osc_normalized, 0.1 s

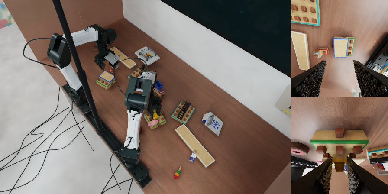R 273 -124 52, -10 -48 -87, 98 -22 2, 31. L 243 295 155, 1 0 -100, -96 -27 -1, 68. Camera -168 -549 1070, 38 44 -81, 76 -65 0

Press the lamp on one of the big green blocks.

[-0.002, 0.000, -0.001, 0.000, 0.000, 0.000, 1.00, 0.000, 0.000, 0.000, 0.000, 0.000, 0.000, -0.46]
